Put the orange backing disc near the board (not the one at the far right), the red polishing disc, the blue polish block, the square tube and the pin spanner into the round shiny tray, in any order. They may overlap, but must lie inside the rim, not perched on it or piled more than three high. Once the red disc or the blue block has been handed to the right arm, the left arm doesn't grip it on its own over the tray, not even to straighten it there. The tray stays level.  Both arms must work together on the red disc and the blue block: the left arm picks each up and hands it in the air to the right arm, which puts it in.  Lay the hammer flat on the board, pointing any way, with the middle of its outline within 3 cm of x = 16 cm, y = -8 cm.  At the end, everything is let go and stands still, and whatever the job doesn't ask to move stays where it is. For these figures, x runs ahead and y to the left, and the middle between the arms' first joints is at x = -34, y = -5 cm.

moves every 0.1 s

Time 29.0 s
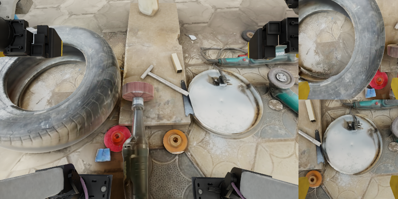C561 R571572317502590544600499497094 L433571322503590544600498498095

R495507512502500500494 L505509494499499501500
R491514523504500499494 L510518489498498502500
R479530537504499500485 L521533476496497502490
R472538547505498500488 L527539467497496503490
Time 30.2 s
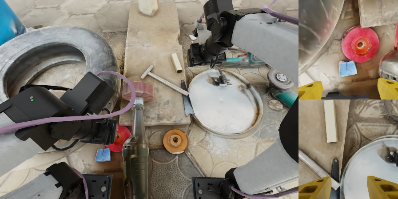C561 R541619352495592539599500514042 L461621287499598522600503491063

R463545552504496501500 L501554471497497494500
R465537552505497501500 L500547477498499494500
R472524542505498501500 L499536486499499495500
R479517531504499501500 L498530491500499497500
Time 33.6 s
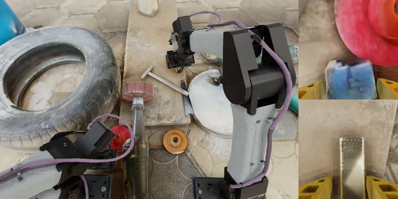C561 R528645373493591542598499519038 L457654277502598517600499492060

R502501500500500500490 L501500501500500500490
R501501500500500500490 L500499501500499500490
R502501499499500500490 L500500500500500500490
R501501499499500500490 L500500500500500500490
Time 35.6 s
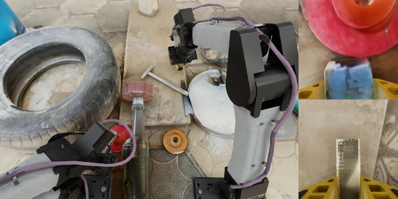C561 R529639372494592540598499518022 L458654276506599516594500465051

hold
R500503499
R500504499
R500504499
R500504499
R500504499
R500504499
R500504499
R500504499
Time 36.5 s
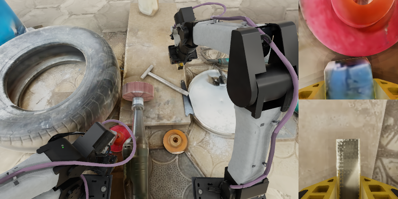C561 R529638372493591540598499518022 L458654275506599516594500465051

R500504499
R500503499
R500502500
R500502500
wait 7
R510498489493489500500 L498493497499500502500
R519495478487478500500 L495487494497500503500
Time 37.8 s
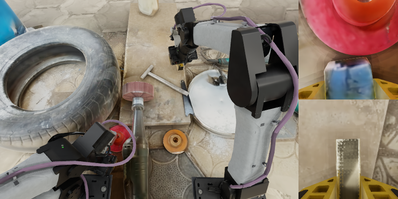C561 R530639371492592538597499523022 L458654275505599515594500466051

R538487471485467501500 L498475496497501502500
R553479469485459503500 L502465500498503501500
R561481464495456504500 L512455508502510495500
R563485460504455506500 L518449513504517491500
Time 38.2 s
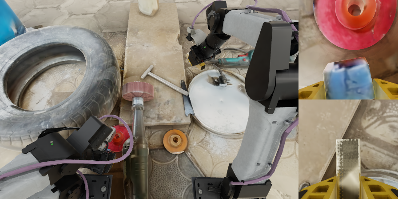C561 R550636365481595524586504551022 L459643277508598516593498463049

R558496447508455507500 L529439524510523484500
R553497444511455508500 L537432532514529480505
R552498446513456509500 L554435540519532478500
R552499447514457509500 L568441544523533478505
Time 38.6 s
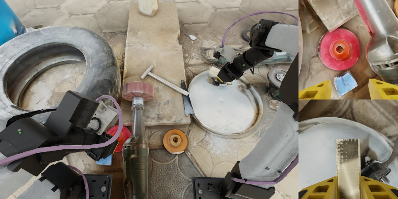C561 R574639349468592521563504577022 L469624287530592526582490443042

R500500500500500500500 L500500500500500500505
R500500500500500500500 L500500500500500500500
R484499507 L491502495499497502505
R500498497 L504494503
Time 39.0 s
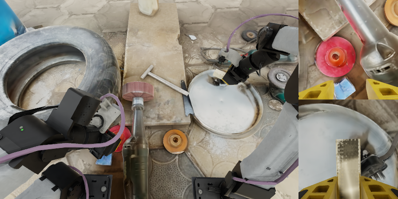C561 R576639349468592522559502581022 L470624287531592525580489440036

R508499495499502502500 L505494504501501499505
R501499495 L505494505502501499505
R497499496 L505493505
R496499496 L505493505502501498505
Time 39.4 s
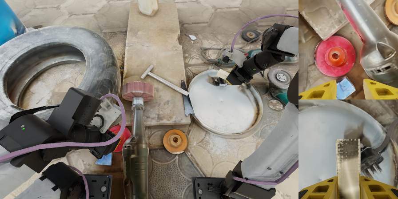C561 R578639349469592523561501579022 L470625287531592524580489440030

R496499496 L505493505502501498500
R496499496 L504494504502501499505
R496499497 L503496503502501499505
R497499498 L502498502
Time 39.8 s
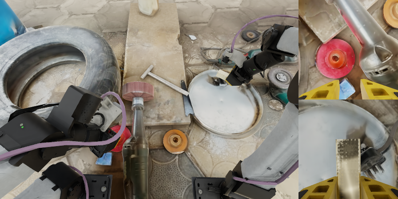C561 R578639348467592522560503580022 L471623287532591525579489440024

R498499499 L501499502501500499505
hold
L500499500500500500505
L501500500500500500505
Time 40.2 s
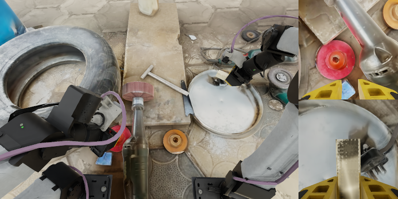C561 R577639347466592521560504580022 L471623288532591526579489440017

L500500500
L500500500500500500505
hold
L500500500500500500505
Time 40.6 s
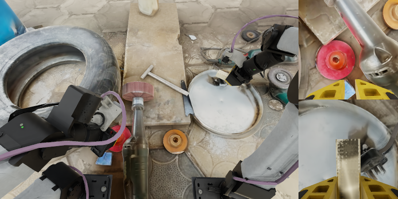C561 R577639347467592521560503580022 L471623288532591526579489440011

L500500500500500500505
hold
L500500500500500500505
hold
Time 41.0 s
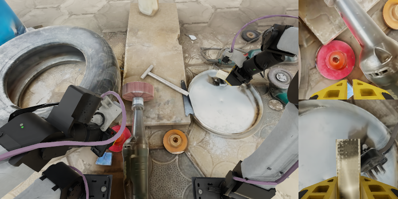C561 R577639348467592521560503580022 L471623288532591526579489440005

L500500500500500500505
L500500500500500500505
hold
L500500500500500500505
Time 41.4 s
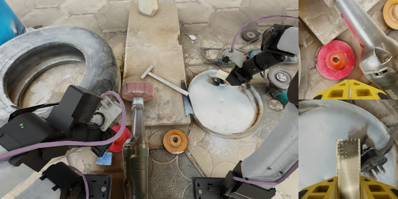C561 R577639348467592521560503580022 L471623288532591526579489440000

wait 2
R508499489504492503500 L493509496497494502520
R515497478508484506500 L486518492494488503520
R531505466508479507500 L474535486489478506540
R542513456506477507500 L463551479484471508538
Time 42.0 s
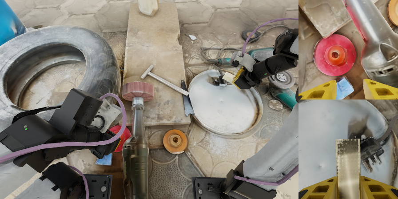C561 R586638343461589524551499586022 L469628286528593523585487448040

R533523464502481503500 L464551480484467511531
R521531476498485500500 L469544483486467513512
R505528489499490499500 L480531488490475513500
R499524495499493499500 L485525488491482512500
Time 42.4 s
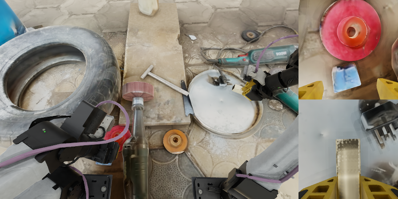C561 R594646336457588520542500591022 L462640281513598515596491473062

R498523495499496499500 L488517492495488509500
R497525493497498500500 L489511494497492506500
R496521491497498500500 L489509495498494505500
R496515492497499500500 L490508494498496504500
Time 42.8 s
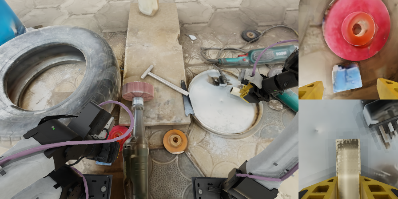C561 R594651336457588520540499592022 L461641281510599514598493479062

R497509493 L490508493498497504500
R497507493 L490508493498498504500
R496507493497499500514 L491507493498498504500
R496507492497499500514 L494503496499499503500
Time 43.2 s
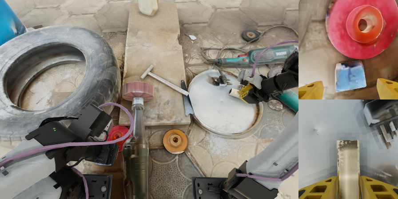C561 R594652336457588520540499592030 L459643280507599513598496481062

R497506493497499500510 L497501497
R498504495 L498500498
R499502497 L499500499
R498502498
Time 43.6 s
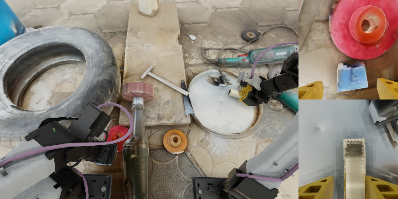C561 R594653335457588518539500592035 L459643280506599513598496482062

R498502498
R498501499
R498493497498500501500
R497484496498500502500
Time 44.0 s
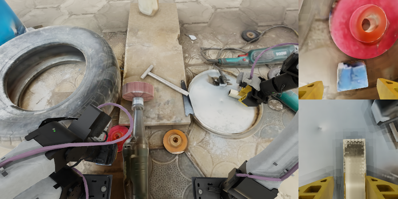C561 R593653334457588517539501592035 L459643280506599513598497482062

R494469493498500502500
R493455492
R489439490501500500509
R485430489502500499509
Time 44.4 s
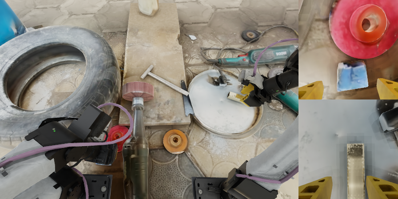C561 R591644331455588514538504592041 L459643280506599513598497482062

R486438490503501498508
R488452491502501499500
R492471493
R495483494
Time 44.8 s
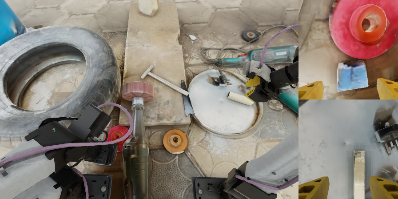C561 R588632329456589516537501593047 L459643280506599513598497482062

R497488497
R498488498
R499488499
R499488499
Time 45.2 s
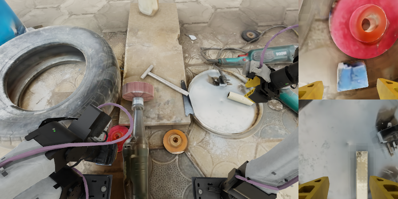C561 R587632329456588515537503593047 L459643280506599513598497481062

R499489500
R500491501
R500495501
R500498501
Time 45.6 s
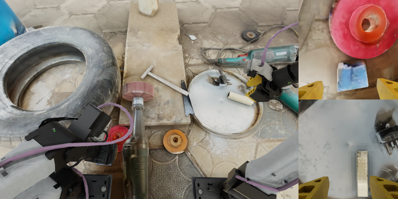C561 R587630328456589516539502592047 L459643280506599513598497481062

R501499502
R501499502
R501499502
R501499502
R501499502
R501500502
hold
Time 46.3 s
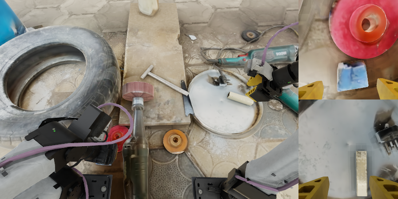C561 R587629329457589517539502592047 L459643280506599513598497481062

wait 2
L502508497501499498500
L503515495502498496500
L502521493502498497500
L504520496502497497500
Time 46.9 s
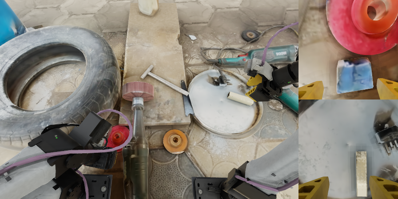C561 R587629329456588517539502592047 L458648277506599512598496481062

L505518498502498498500
L504518497501498499500
L503512498
L503506501
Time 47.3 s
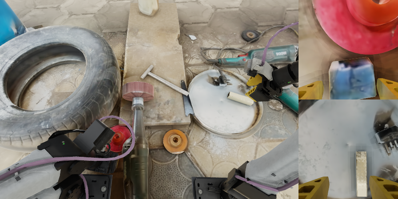C561 R587629329456588517539502592047 L458653274506599512598496480062

L503501504502498498500
L502500503
L501501502501498499495
L501501501501499499495
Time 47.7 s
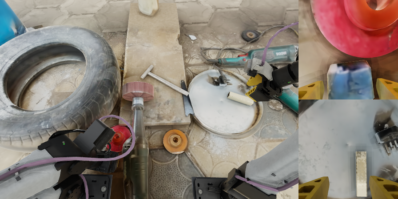C561 R587629329456588517539502592047 L459653275507599513598495481059

L500501501500499499490
L500500500500499500490
L500500500500499500490
L500500500500499500490
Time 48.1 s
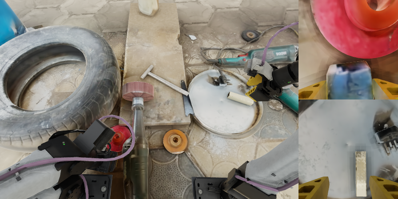C561 R587629329457588517539501592047 L459653275508599513598495482050

L500500501500499500495
L500500500500500500495
L498494498499501501495
L495487495497501502505
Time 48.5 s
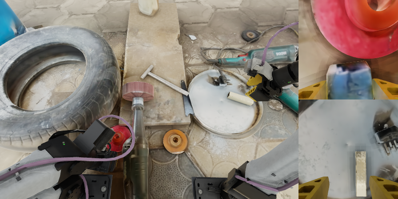C561 R587629329457588517539501592047 L459653275507599513598495482050

L496475498497501502500
L498463504
L502461509500501500500
L502465509501501500500
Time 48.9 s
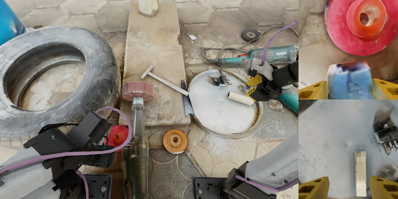C561 R587629329457588517539501592047 L459643278508599515598494483050

L500479503
L498488500
L498494499
L499494500
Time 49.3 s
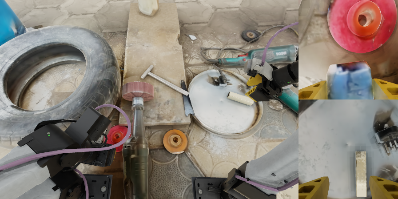C561 R587629329456588517539502592047 L459641278507599513598495483050

L501494502
L501494502
L501494503
L501496502
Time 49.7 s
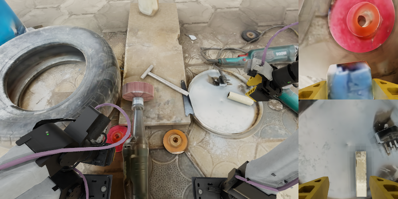C561 R587629329456588517539502592047 L459640278507599514598495482050

L500498501
hold
hold
hold
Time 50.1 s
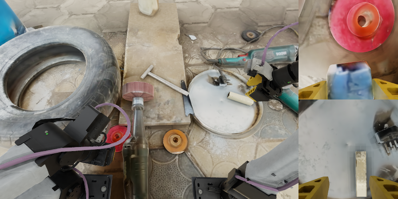C561 R587629329456588517539502592047 L459639278507599514598495482050

hold
R486494495494507504500 L507491505502508497500
R473489490487515508500 L513482508503516495500
R451480484479523513500 L525466518506526491500
R433472477473529516500 L532456524509532488500
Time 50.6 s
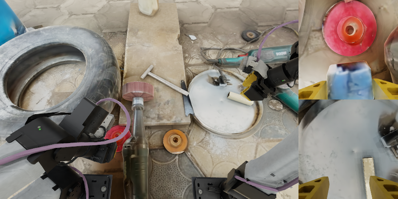C561 R580628328453587513549514586047 L463632282515598517594491468050

R422464473469533519500 L543451532513537486500
R419460472467536520500 L550451536515540485500
R419461472465537520500 L563459538522540485500
R419463471464537521500 L573464541528538484500
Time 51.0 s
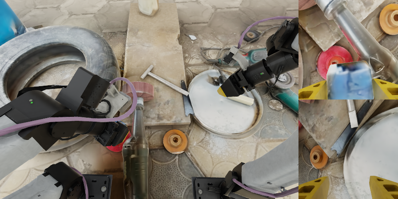C561 R555618322441581505565544561047 L477618293533592522576488436050

R425466473467534519500 L581473538532538483500
R432468475469531517500 L587474537533538480500
R449475480477523513500 L587479538532539477500
R463481484484516509500 L586481537530540475500
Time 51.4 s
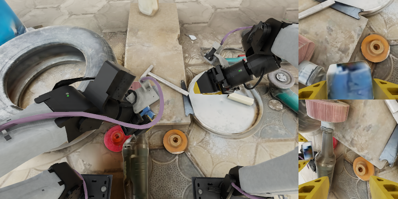C561 R535609315431572500569566530047 L499615302554580526546498411050

R480489491491511506500 L577487534526538476500
R489493495495507503500 L569490530522536477500
R495496498498504502500 L553489524517527481500
R496497498 L540488521513519484500
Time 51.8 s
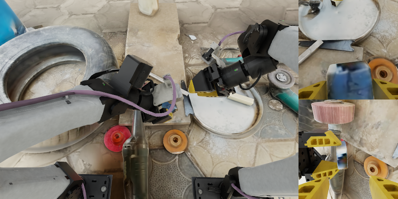C561 R532608314428570500568570521047 L516619310571569516518505402050

R497497498 L526485512510513487500
R497497498 L518486506507509490500
R497498497 L512488503505506492500
R498498498 L510490502504504494500
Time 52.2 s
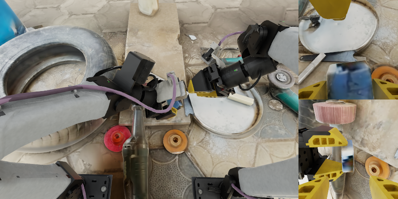C561 R531607313428569500568571520047 L519618311575564515512509401050

L509492502503503494500
L508492502503503495500
L507494502503502496500
L505497501502501497500
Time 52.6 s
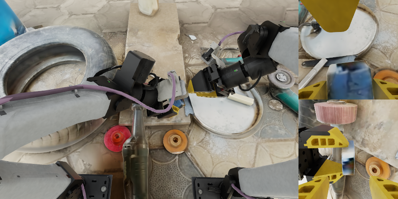C561 R531607313428569501568570521047 L521616312578561515510511401050

L503498500
hold
L500502498
L499503498
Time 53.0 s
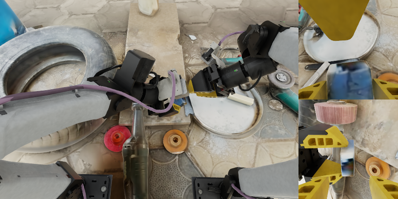C561 R531607313428569501568570521047 L522615312579559515510512401050

L499504498
L499504498
L498504498
L498503498
L498503498
L498503498
R494505503504505501500 L498503499
R488509507509509502500 L498502499
R483512506509509502500
R482510510509507502500
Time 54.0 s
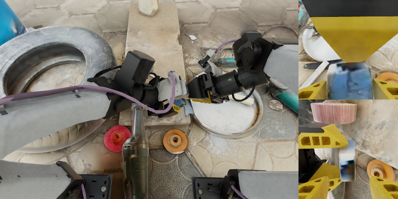C561 R527611311427569507568570520047 L521615312579560515510512401050

R483510511506504502500
R484512508503502501500
R489507507
R494502507
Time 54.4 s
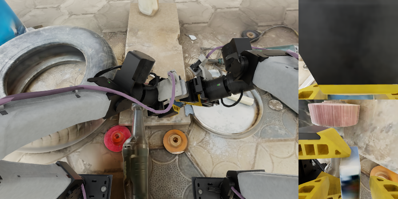C561 R522615311427568508568571519047 L521616312579560515510511401050

R499499508503501500495
R500499506502501500495
R500499505502500500490
R500499504502500500490
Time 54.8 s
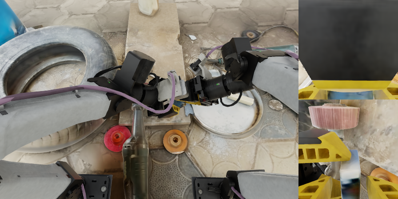C561 R522615312427567509568571520037 L521616312579560515510511401050

R500499504502500500490
R500499503501500500490
R500499502501500500490
R500500502500500500490
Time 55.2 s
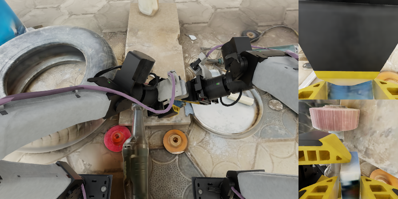C561 R522615313427568510568570520022 L521616312579560515510511401050

R500500501500500500490
R499499501500500500490
R500499501500500500495
R500499501500500500495
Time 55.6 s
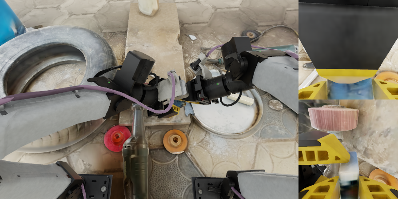C561 R523615313427568510568570520021 L521616312579560515510511401050

R500499501500500500495
R500499501500500500505
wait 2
L500500500500500500518
L500500500500501500518
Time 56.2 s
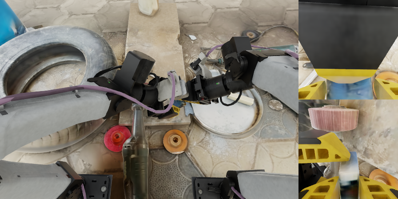C561 R522615313427568510568570520021 L521616312579560515510511401061

L500500500500500500512
hold
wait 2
L489493499499499501500
L477487498498498502500
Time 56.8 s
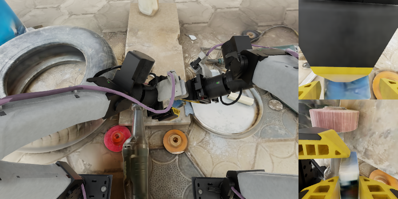C561 R522614313427568510568570521021 L520615312578560515511511401067

R509496495500498500500 L476482509496484501500
R519491490499497500500 L481481521495472500500
R534500492498498501500 L493490531492458500495
R546513494496500502500 L499497539489448500495
